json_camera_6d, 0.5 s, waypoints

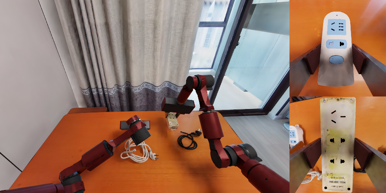R 161 117 760, -14 62 77, 99 11 9, 55. L -51 198 796, 0 34 94, 100 -1 1, 52. Base. Camera 649, 0 -83 -56
{"right": {"position": [0.161, 0.117, 0.760], "rotation": [0.032, -0.777, 0.628, 0.990, 0.112, 0.088], "gripper": 0.055}, "left": {"position": [-0.051, 0.198, 0.796], "rotation": [-0.013, -0.940, 0.340, 1.000, -0.011, 0.009], "gripper": 0.052}, "base": [0.000, 0.000, 0.000]}

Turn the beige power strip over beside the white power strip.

{"right": {"position": [0.158, 0.118, 0.763], "rotation": [0.016, -0.796, 0.605, 0.997, 0.061, 0.054], "gripper": 0.014}, "left": {"position": [-0.051, 0.203, 0.800], "rotation": [-0.013, -0.941, 0.340, 1.000, -0.011, 0.009], "gripper": 0.011}, "base": [0.000, 0.000, 0.000]}
